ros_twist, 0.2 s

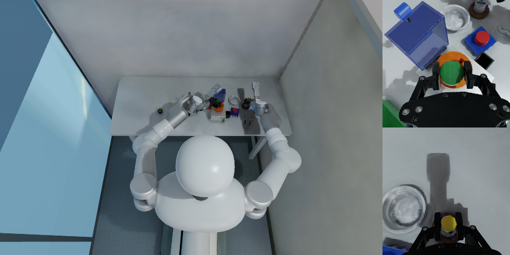R 719 -306 75, 74 8 -67, 11 -99 0, 19. L 632 -87 161, 56 -56 -61, -71 -71 0, 30. Camera -165 26 1303, 46 3 -89, 7 -100 0

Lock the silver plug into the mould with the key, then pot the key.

right_twist: {linear: {x: 0.000, y: 0.000, z: 0.000}, angular: {x: 0.00, y: 0.00, z: 0.00}}
right_gripper: {position: 0.005}
left_twist: {linear: {x: 0.019, y: -0.037, z: -0.040}, angular: {x: 0.00, y: 0.00, z: 0.00}}
left_gripper: {position: 0.019}
